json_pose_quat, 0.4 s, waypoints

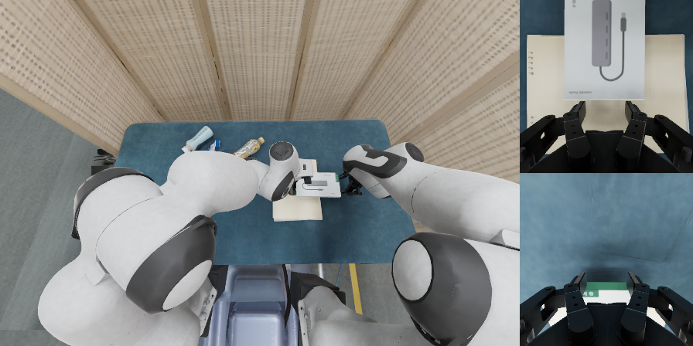R 486 -321 60, -3 23 -97, -99 -11 0, 55. L 462 -103 58, 2 -25 -97, -99 -11 1, 55. Camera 199 10 870, 34 5 -94, 12 -99 0
{"right": {"position": [0.486, -0.321, 0.060], "rotation": [0.078, -0.738, 0.664, 0.087], "gripper": 0.055}, "left": {"position": [0.462, -0.103, 0.058], "rotation": [0.089, 0.739, -0.662, 0.092], "gripper": 0.055}}

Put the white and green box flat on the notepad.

{"right": {"position": [0.476, -0.263, 0.059], "rotation": [0.084, -0.739, 0.662, 0.094]}, "left": {"position": [0.453, -0.061, 0.059], "rotation": [0.091, 0.741, -0.658, 0.102]}}
